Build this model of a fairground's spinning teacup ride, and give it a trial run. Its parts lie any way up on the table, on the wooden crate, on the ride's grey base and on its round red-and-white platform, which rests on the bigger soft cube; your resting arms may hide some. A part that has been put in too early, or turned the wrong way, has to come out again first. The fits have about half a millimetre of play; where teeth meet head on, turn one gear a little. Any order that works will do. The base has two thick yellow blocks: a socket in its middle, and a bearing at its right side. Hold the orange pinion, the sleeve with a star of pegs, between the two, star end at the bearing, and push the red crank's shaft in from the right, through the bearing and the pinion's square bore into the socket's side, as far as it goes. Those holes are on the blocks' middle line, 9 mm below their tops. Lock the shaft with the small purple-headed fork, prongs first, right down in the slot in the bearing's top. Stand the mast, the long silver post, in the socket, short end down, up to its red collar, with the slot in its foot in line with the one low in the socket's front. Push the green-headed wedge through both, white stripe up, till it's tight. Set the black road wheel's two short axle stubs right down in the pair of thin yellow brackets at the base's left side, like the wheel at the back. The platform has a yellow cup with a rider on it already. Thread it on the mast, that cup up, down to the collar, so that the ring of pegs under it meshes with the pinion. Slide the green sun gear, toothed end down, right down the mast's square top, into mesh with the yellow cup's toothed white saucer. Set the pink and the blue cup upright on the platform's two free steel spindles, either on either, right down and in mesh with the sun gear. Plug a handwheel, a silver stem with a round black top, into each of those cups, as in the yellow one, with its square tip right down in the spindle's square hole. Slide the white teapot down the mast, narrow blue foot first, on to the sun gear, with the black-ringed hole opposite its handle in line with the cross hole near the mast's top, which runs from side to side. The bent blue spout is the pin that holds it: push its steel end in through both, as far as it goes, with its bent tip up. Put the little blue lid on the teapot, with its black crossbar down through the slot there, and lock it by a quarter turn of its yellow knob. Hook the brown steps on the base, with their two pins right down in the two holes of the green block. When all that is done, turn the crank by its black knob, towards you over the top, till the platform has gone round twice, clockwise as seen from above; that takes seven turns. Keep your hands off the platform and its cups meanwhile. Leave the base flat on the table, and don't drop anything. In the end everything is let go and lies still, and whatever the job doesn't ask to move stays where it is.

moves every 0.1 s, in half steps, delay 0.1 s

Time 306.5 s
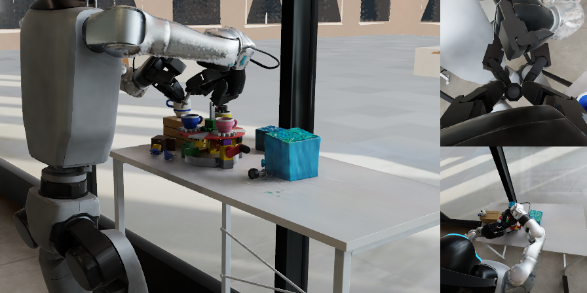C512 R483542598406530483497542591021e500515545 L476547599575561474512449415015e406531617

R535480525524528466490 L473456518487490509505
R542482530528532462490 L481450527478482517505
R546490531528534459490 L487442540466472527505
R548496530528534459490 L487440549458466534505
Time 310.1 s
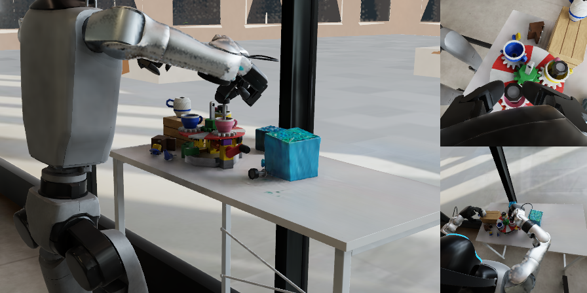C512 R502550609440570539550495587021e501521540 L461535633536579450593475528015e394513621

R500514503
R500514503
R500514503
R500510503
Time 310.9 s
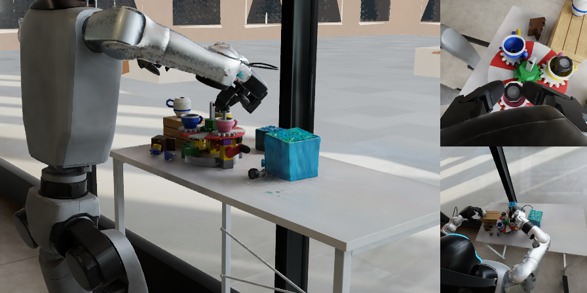C512 R502554610440570539550495587021e500523540 L461535633536579450593475528015e394513621

R498508501
R501512502
R500514503500498503490
R500516503
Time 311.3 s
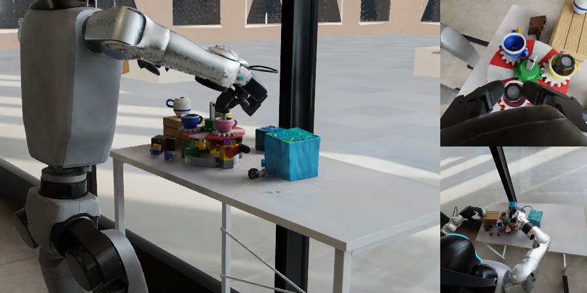C512 R502555610440570539550495587021e500524540 L461535633536579450593475528015e394513621

R500514500
R499512498
R500508500
R498504501
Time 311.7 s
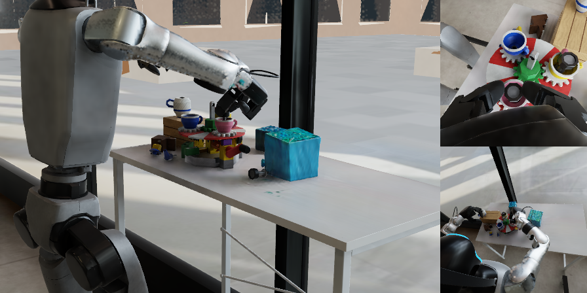C512 R502557610439569538549495587021e499525540 L461535633536579450593475528015e394513621

hold
hold
hold
R500502500500500500523
R500502500500500500523
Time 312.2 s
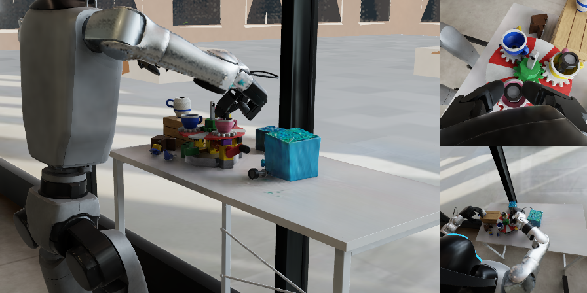C512 R502558610439569538549495587021e499525540 L461535633536579450593475528015e394513621

R500502500500500500518
R500500500500500500511
R500500500500500500508
R500500500500500500507
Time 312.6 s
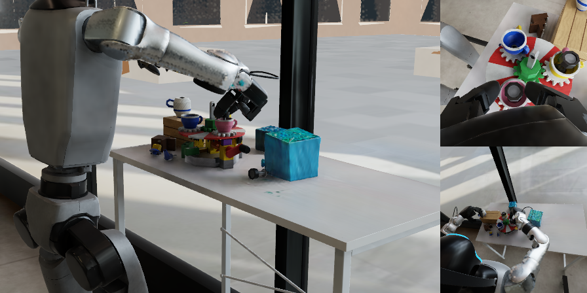C512 R502558610439569538549495587032e499525540 L461535633536579450593475528015e394513621

R500500500500500500506
R500500500500500500505
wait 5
R507490496
R516482491
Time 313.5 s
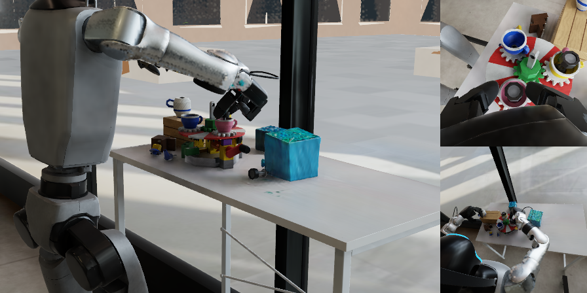C512 R502558610439570538549495587034e499524540 L461535633536579450593475528015e394513621

R525468483500498494500
R528456481502494487500
R518460479505486475509
R508470479508480464509
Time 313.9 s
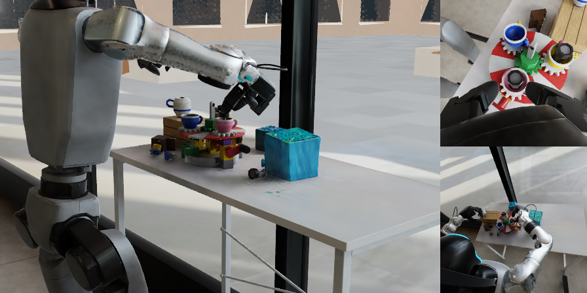C512 R507554606442573538548493587034e501522537 L461535633536579450593475528015e394513621

R502482477507476454508
R500484476509476450507
R500494473508474445506
R501496470509474444505
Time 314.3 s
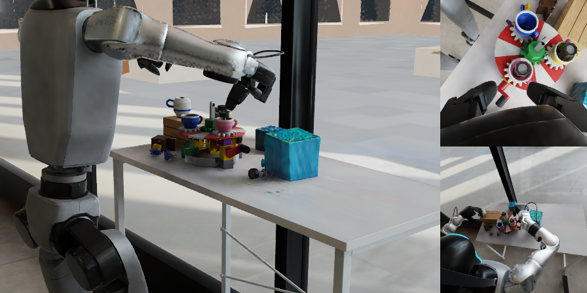C512 R508551602459584534533479592038e503519530 L461535633536579450593475528015e394513621

R502502469508472442505
R504506468508472440500
R504514468509468434500
R504520465509468431500
